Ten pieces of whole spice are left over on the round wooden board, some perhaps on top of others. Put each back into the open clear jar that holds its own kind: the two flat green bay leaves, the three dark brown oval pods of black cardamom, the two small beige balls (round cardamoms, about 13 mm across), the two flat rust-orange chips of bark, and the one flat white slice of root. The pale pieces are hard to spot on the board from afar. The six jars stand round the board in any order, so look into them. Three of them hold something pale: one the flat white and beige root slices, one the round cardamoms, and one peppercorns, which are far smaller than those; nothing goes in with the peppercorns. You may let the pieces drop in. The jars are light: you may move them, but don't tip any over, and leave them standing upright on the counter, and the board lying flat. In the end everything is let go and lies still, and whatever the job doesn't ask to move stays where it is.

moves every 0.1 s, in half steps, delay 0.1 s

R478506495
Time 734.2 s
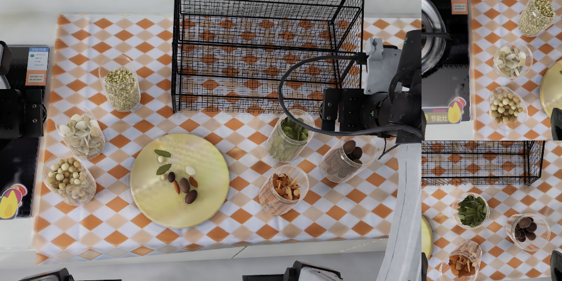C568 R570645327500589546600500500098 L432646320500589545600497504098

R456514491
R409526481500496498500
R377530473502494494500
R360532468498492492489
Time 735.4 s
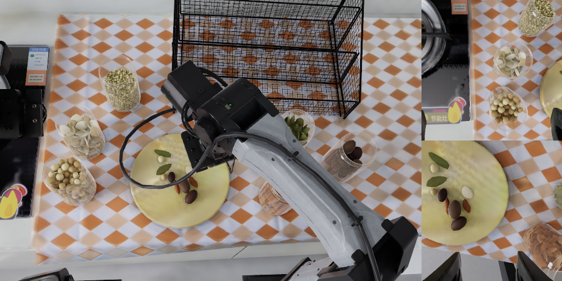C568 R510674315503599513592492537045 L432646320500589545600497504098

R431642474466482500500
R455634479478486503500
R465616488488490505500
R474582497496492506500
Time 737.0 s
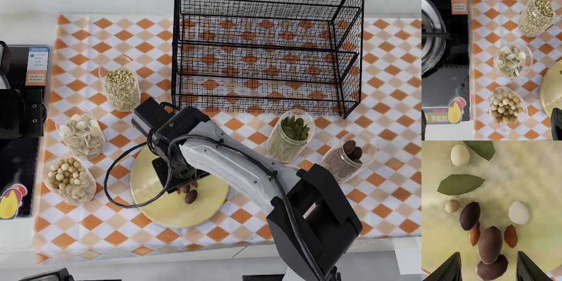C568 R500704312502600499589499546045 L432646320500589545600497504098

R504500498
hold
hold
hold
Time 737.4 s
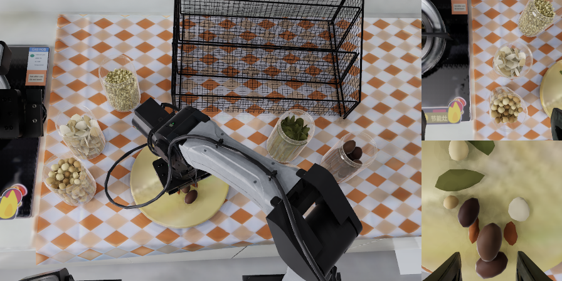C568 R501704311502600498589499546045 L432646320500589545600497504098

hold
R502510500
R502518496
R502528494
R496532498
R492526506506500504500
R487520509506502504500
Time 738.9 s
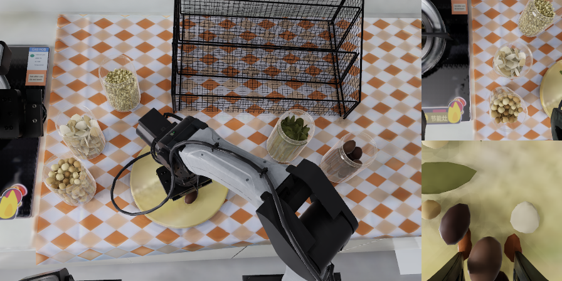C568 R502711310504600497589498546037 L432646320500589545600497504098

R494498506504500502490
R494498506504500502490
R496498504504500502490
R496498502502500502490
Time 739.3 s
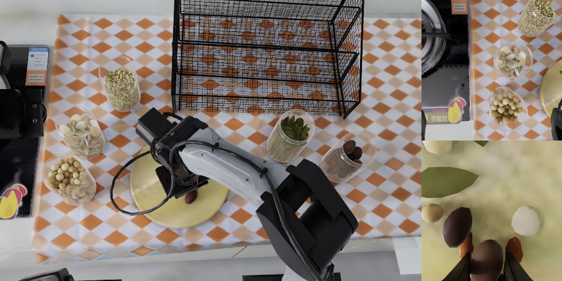C568 R502711310503600498589499546023 L432646320500589545600497504098

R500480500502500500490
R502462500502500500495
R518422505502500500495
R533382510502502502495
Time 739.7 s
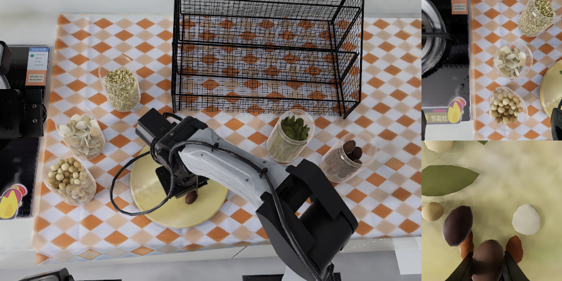C568 R502710310504600497589498546023 L432646320500589545600497504098

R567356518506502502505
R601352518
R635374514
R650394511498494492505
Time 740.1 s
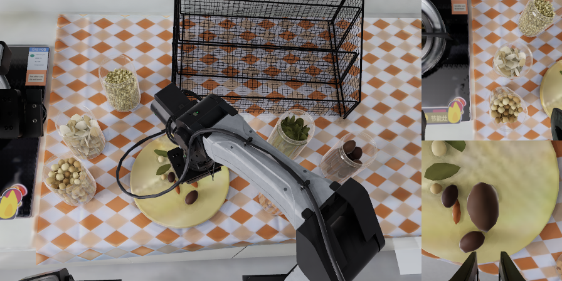C568 R512690315500600501590500543018 L432646320500589545600497504098

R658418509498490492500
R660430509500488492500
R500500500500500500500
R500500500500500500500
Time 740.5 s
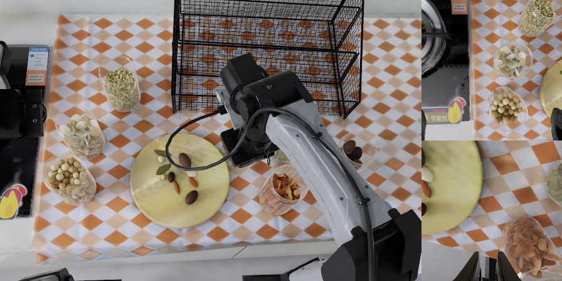C568 R535681318503600501592497538015 L432646320500589545600497504098

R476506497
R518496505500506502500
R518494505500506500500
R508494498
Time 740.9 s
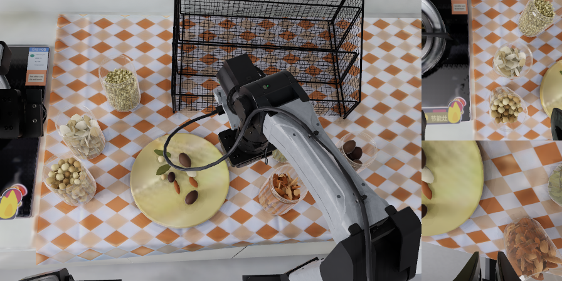C568 R530683318502600500592498540015 L432646320500589545600497504098

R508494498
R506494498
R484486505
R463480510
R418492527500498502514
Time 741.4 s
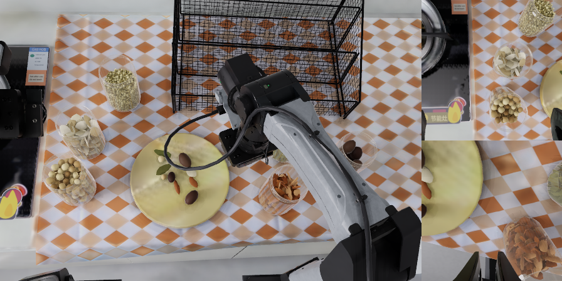C568 R529681318502600500592498540015 L432646320500589545600497504098

R380512537500498500510
R372556537496498500518
R382584535496500500512
R416596529500504502508
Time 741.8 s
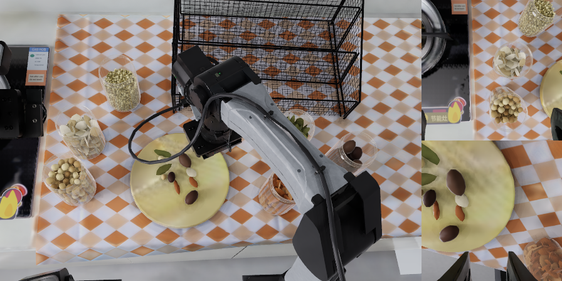C568 R511688323504600498589498545037 L432646320500589545600497504098

R438592531504504504500
R459570524506504506500
R473556516504504506500
R481536511504502504500
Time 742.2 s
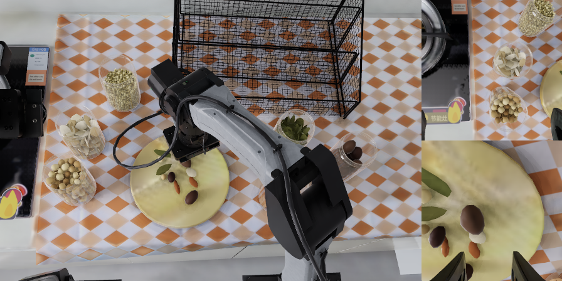C568 R505700326503600498590498544038 L432646320500589545600497504098

R484520507
R486512503
R490512499
R492512498
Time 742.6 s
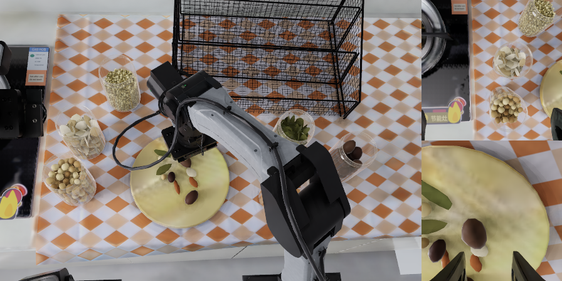C568 R504702327502600500590498544038 L432646320500589545600497504098

R494512498
R494510498
R496508498
R498504498
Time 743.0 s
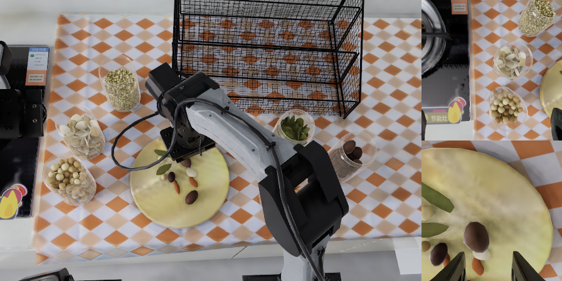C568 R503703327502600500590498544038 L432646320500589545600497504098

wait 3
R492506492
R483512485498498500500
R483522487
R488528493498496500500
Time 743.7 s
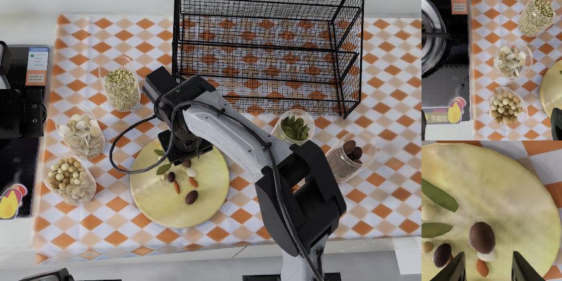C568 R501704325502600499589499545038 L432646320500589545600497504098

R496536500
R498536502
R496530504
R496522504
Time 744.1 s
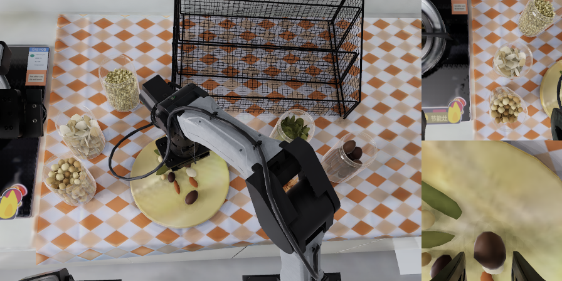C568 R501710324503600497589498545038 L432646320500589545600497504098

R496514506
R496510506
R498512506
R500514504
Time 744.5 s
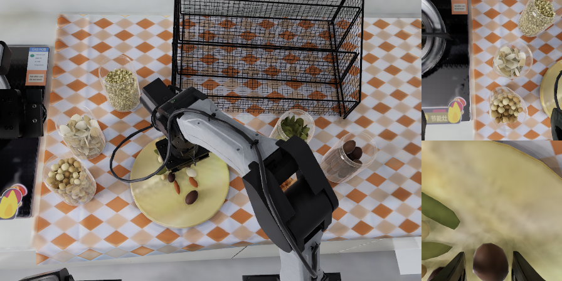C568 R501712324502600498589499545038 L432646320500589545600497504098

R502514502
R502512502
R502512502500500500495
R504510500500500500495
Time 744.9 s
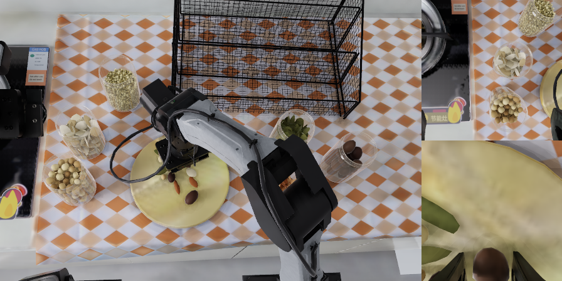C568 R501713324502600498589499545037 L432646320500589545600497504098

R504510500500500500490
R504510500500500500490
R504506500498500500490
R504500500500500500490
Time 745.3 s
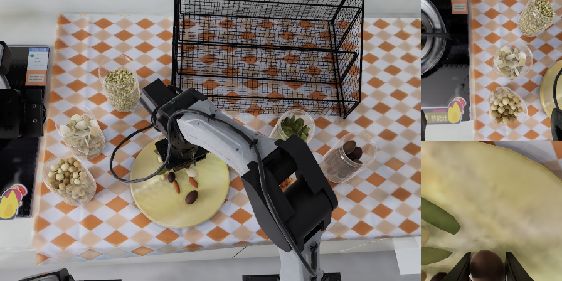C568 R501713324502600499589499545024 L432646320500589545600497504098

R504500500500500500490
R504500500500500500490
R504500500500500500495
R504502500500500500495
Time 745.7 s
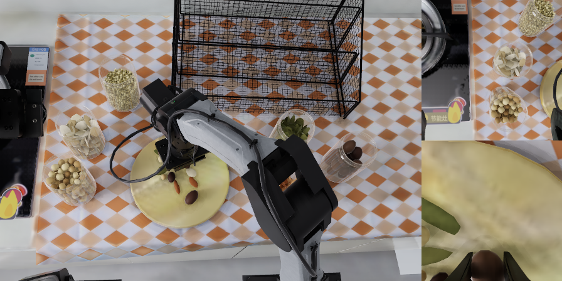C568 R501713324502600499589499545023 L432646320500589545600497504098

R504500500500500500495
R504500500500500500505
hold
R504482500
R504464500
R520424499
R534382500
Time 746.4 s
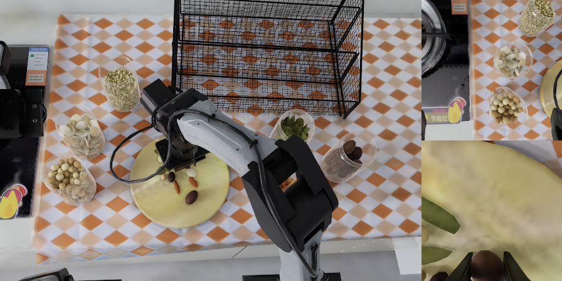C568 R502712323503600497589499545024 L432646320500589545600497504098

R562348508
R586334509508498502500
R618354501506496498500
R637376492502494496500
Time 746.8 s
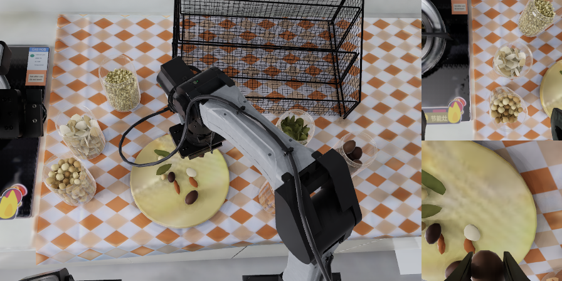C568 R512692326500600500590500543024 L432646320500589545600497504098

R651404489500492494500
R657416491502492494500
R659432491504488494500
R661446489504486494500
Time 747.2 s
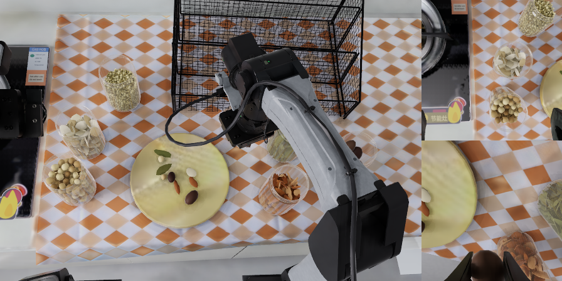C568 R537680327500600501592500540024 L432646320500589545600497504098

R661464489502484494500
R661476489502484494500
R657490491502482494500
R655496491502482494500
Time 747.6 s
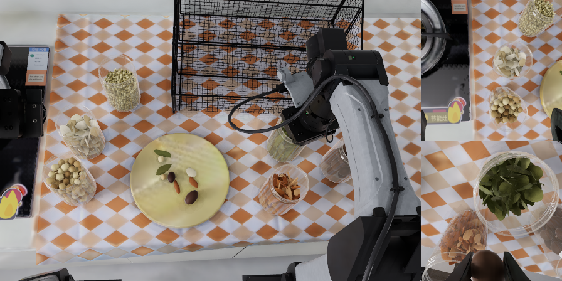C568 R564678327501600501592499538024 L432646320500589545600497504098

R638502496504480496500
R626506503504480496500
R592510507502480496500
R565508512502482496500
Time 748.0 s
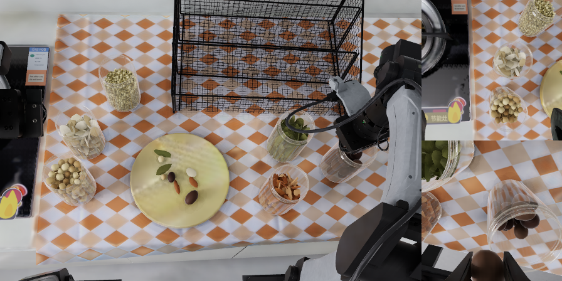C568 R585680324501600500592499540024 L432646320500589545600497504098

R535496514506486496500
R517488513506488496500
R509486513506492496500
R507484510504494496500
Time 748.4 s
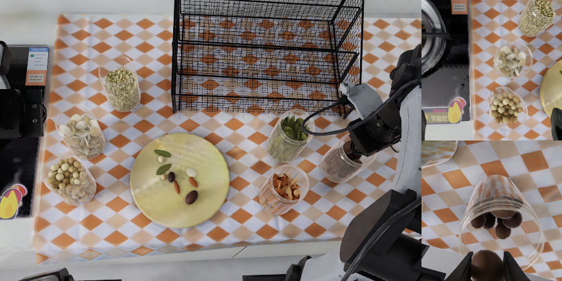C568 R589682325501600501589499545024 L432646320500589545600497504098

R508486508
R508484508
R506486506
R506490504
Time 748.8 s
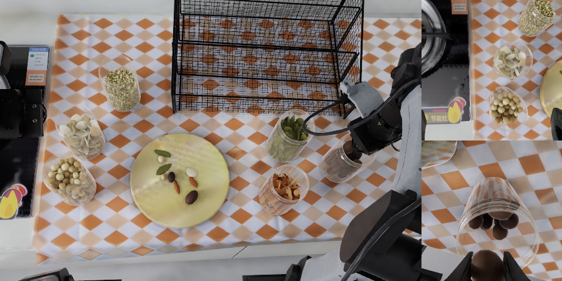C568 R589680326502600503589497546024 L432646320500589545600497504098

R502498498
R500500496
R500502496
hold
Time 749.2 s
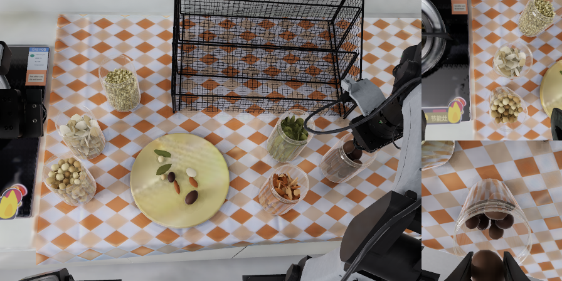C568 R589680326503600503588496546024 L432646320500589545600497504098

hold
hold
hold
R500498500500502500516
R500498500500502500516
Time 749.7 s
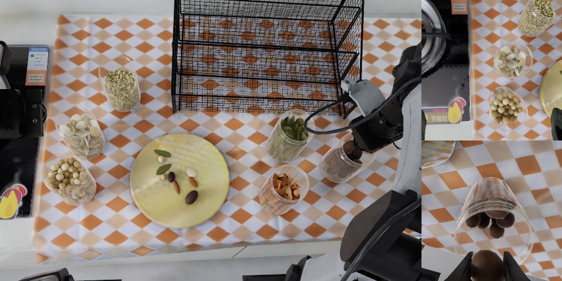C568 R589680326503600502588497546028 L432646320500589545600497504098

R500496500500502500511
R500496500
R480488497
R458480494
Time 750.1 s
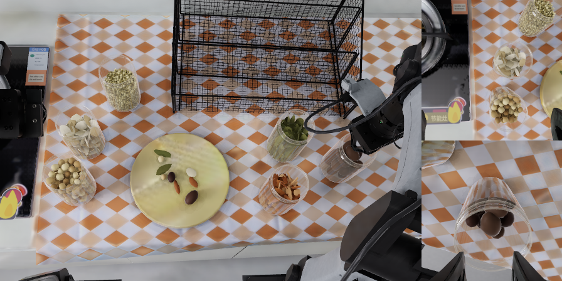C568 R589679326503600502589497546038 L432646320500589545600497504098

R413474485
R373466479502504500500
R346470469504508500494
R338484459502514502494
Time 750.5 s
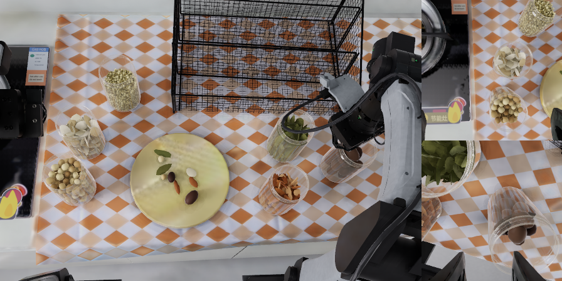C568 R572675326503600503587496550037 L432646320500589545600497504098

R342508457496518504500
R346522461496522502500
R350534463496526502500
R350540467498526502500
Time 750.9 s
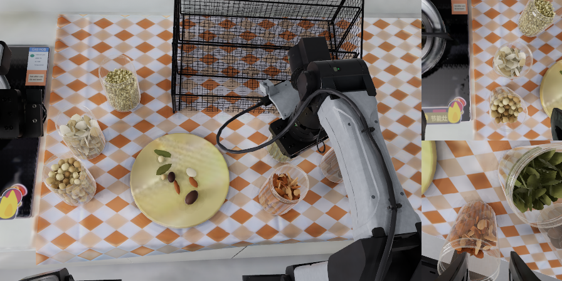C568 R545677320503600500587498550034 L432646320500589545600497504098

R353552476500528504500
R355566482500526504500
R361584486498526504500
R364590488500522504500
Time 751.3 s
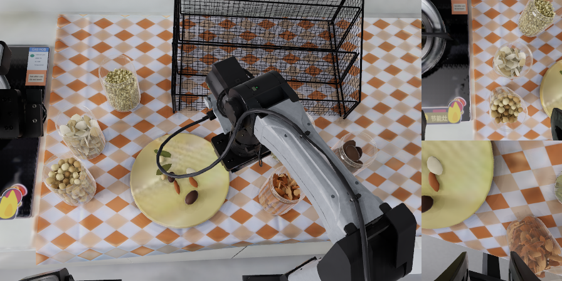C568 R522686315504600498589497546034 L432646320500589545600497504098

R390590492502520506500
R414586495504518506500
R446568499506514508500
R464554504506510508500
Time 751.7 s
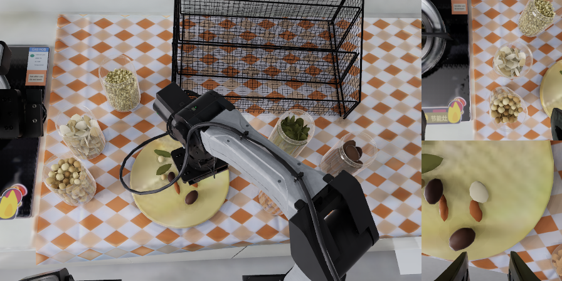C568 R509699313505600497591497541034 L432646320500589545600497504098

R478534503504508506500
R484520501504504506500
R488514497
R490512493
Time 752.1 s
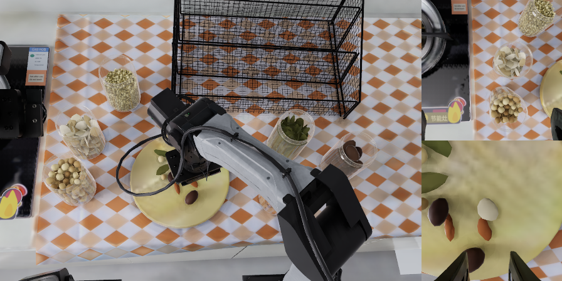C568 R507702314503600499592498538034 L432646320500589545600497504098

R492510492
R492508492
R494506492
R496502496
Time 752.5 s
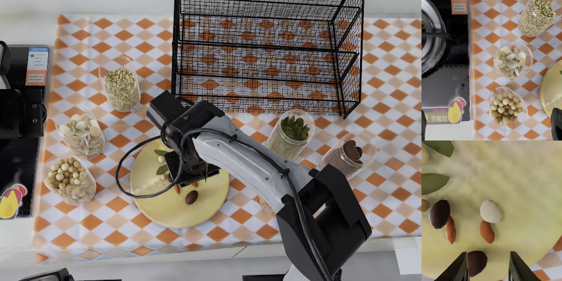C568 R506703313502600499592498538033 L432646320500589545600497504098

hold
hold
hold
hold
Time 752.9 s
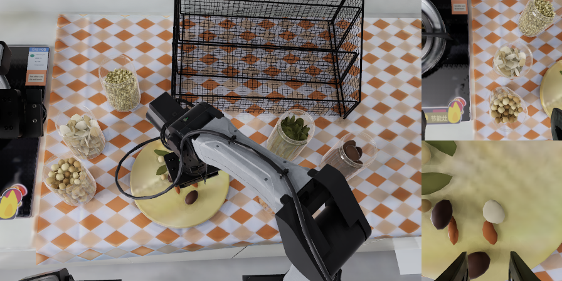C568 R506704313502600498593499538033 L432646320500589545600497504098

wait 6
R500508500
R500520500
R500534502
R498542504
R496536506
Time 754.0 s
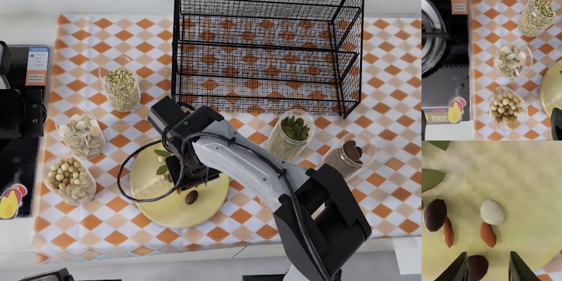C568 R507707312502600498593499538033 L432646320500589545600497504098

R494532508
R494526508
R496526506
R498528504
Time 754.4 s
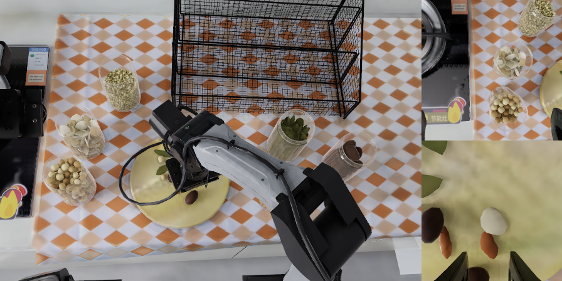C568 R506709313500600500593500538033 L432646320500589545600497504098

R500530502
R500532502
R500534500
R500530500496500496495
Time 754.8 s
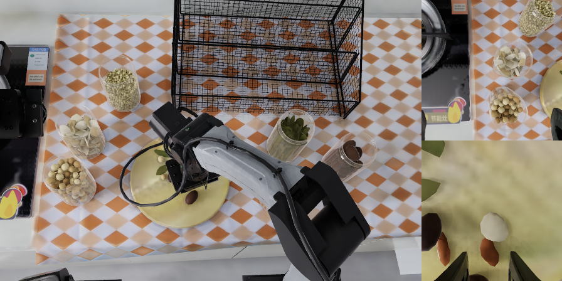C568 R506711313500600500593500538033 L432646320500589545600497504098

R500524500496500496495
R500518502496500496490
R500516502496500496490
R500516502496500496490
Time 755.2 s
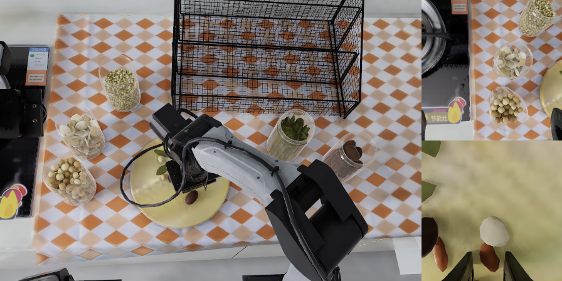C568 R506712313501600500593500538021 L432646320500589545600497504098

R500516502498500496490
R498508502498500498491
R498506502498500498493
R502486500498500498494
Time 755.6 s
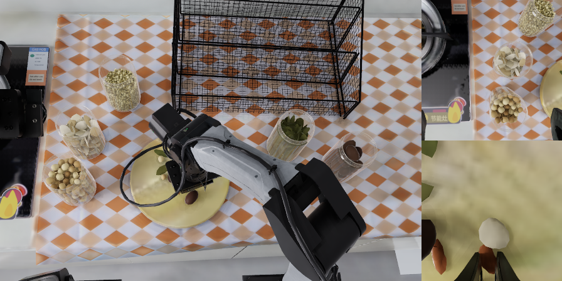C568 R506713313501600499593499538013 L432646320500589545600497504098

R504466500498500498495
R518422499500500500495
R534380498502500500505
R565348492504500502500
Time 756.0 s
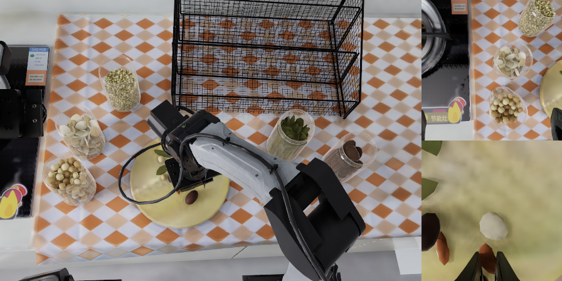C568 R506707313503600498592498538013 L432646320500589545600497504098

R589330487506500502500
R620340477504498498500
R636358466502496496500
R657392459498494494500
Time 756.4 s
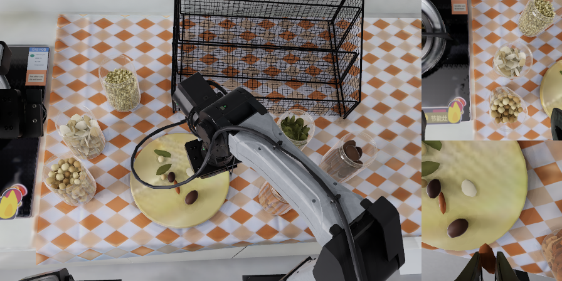C568 R520682314498600504594501535013 L432646320500589545600497504098

R669414456498492494500
R655468457496490494500
R631512459496486496500
R586540465496482496500
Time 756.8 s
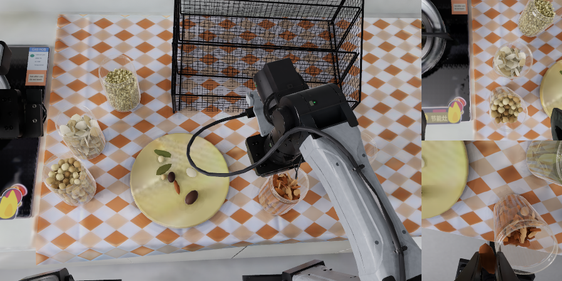C568 R545674309500600504595499531013 L432646320500589545600497504098

R551544479498482498500
R520520497506486500500
R508504504508490500500
R506494506510494501500
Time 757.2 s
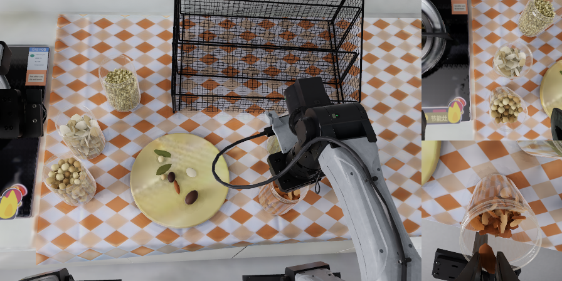C568 R551680307501600500593499536013 L432646320500589545600497504098

R506492502508496500500
R506492500506496500500
R506492498
R506494498
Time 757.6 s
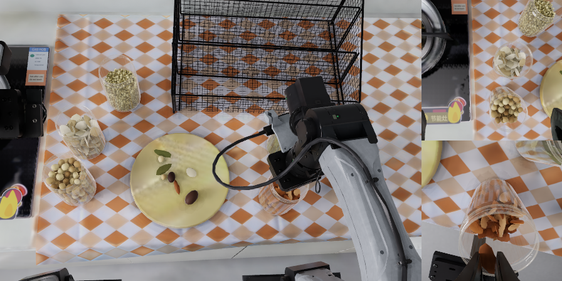C568 R551680307500600502592499538013 L432646320500589545600497504098

R504498498
hold
hold
hold
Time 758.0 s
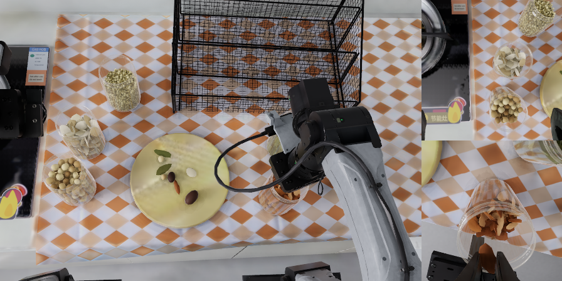C568 R551680307500600503592499539013 L432646320500589545600497504098

hold
hold
R500500500500502500515
R500500500500502500515
R500498500500502500511
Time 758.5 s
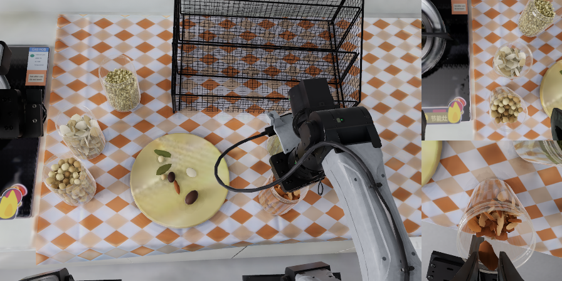C568 R551680307500600503592499539027 L432646320500589545600497504098

R500496500
R478490501
R458486502
R412484505500500500500
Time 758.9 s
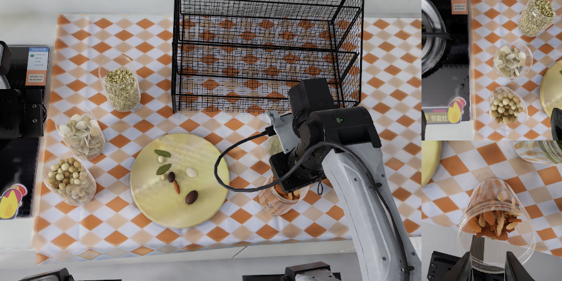C568 R549679307500600503592498539028 L432646320500589545600497504098

R377484509500500500500
R355500510496500500500
R349514511496506500500
R351534514496508500500
